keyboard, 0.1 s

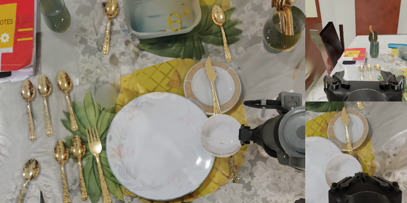R 203 1097 212, -21 96 17, 98 21 0, 4. L -273 1016 68, -14 27 95, 99 1 14, 89. Camera 1174, 0 97 26, 100 0 0

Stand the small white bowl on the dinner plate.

R> a27 f1 s2 x4
